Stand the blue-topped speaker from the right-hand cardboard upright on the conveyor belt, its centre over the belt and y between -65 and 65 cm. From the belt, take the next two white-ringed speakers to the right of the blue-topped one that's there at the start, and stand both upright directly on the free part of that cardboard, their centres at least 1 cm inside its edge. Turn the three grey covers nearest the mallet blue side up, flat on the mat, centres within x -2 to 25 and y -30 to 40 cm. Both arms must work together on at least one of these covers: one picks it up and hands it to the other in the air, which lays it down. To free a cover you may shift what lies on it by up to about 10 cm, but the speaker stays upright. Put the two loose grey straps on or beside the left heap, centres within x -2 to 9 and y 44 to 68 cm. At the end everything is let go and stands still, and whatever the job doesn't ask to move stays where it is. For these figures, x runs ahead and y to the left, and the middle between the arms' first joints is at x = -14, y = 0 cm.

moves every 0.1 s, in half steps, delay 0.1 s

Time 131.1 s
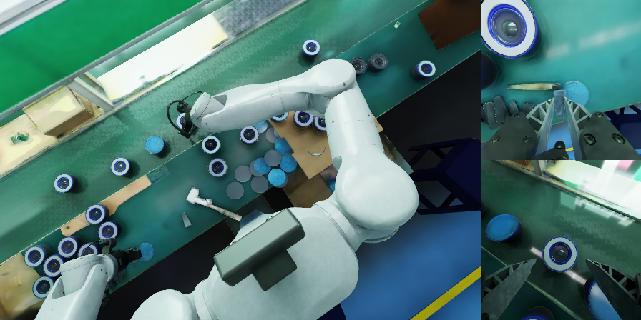C581 R450716322455586523545500589082e554637314 L405723202500600500595500531016e420602150

hold
hold
R493516503 L487498484500490500490
R487532506 L474496471500480500490
R482540505 L466494461499476502490
R482540505 L466496461499476502490
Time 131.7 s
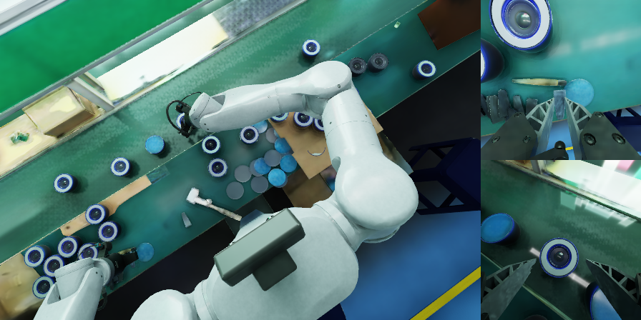C581 R448719324455586523545500589082e552638314 L403723199501600500592499539016e421601149

R485532505 L466502464499476502490
R489524502 L466508464499476502490
R493514500500500500477 L479524477500484500490
R498508499500500500477 L490538486500492500490
R500504500500500500487 L501528496500498500516
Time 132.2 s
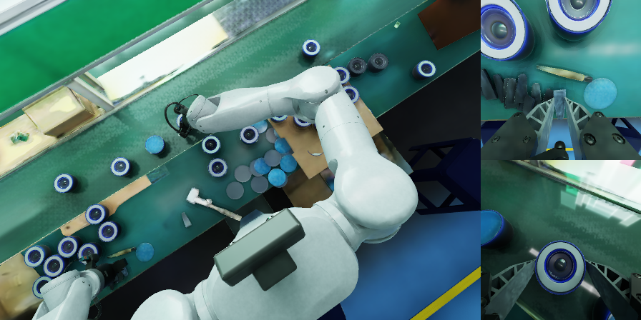C581 R445725325455586523545500589071e547640312 L396725192500600500584500554016e421601148

R502498501500500500489 L503508495498500499516
R503482499500500500489 L499500497500500500512
R503472499500502500489
R499474504
R499476504
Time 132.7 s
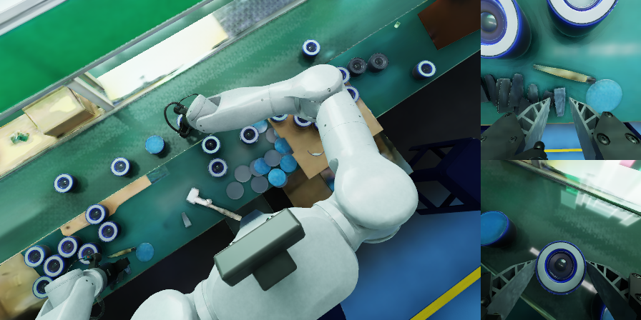C581 R445722324455587523545500589071e548639313 L396728191500600500584500555030e420602149

R501478503
R497478505
R498480503
R501482503
R499484504
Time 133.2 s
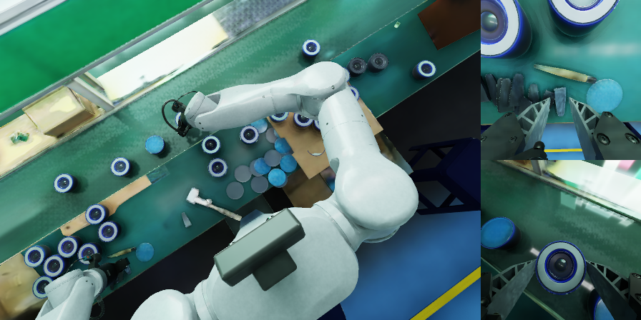C581 R445718324455587523545500589071e549638314 L396728191500600500584500555030e420602149

R499484504
R499484504
R498488503
R499494504
R499496502
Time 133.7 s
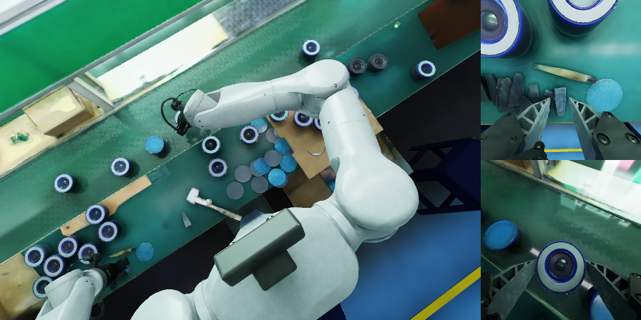C581 R445716324455587523545500589071e551637314 L396728191500600500584500555030e421601149

hold
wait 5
R527490496 L510478507
R553482489500498500490 L517458514
R565480488 L531464532
R569482490 L544480543502504501500
